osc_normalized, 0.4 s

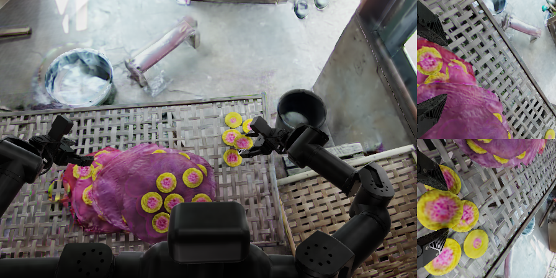R 490 -127 38, 26 58 -77, 87 -48 -6, 71. L 410 461 160, 34 -24 -91, -57 -82 0, 87. Camera 31 -18 1283, 36 2 -93, 1 -100 -2

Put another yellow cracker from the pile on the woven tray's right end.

[0.051, -0.192, -0.178, -0.005, -0.003, -0.005, -0.48, 0.000, 0.000, 0.000, 0.000, 0.000, 0.000, -0.85]
